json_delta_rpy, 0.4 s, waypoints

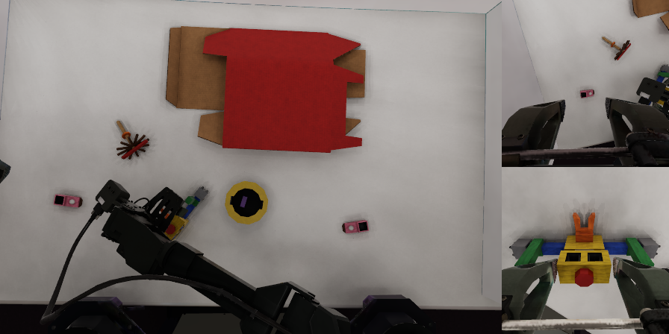R 227 158 72, -12 -15 -98, 78 -62 0, 64. L 340 390 291, 13 -4 -99, -26 -96 1, 52. Camera 298 -4 854, 7 -1 -100, -1 -100 1

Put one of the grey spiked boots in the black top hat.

{"right": {"position": {"x": -3.2, "y": -5.1, "z": -10.4}, "rotation": {"roll": -1.2, "pitch": 0.6, "yaw": 0.1}, "grip": 1.00}, "left": {"position": {"x": -0.1, "y": 0.1, "z": -0.1}, "grip": 0.80}}
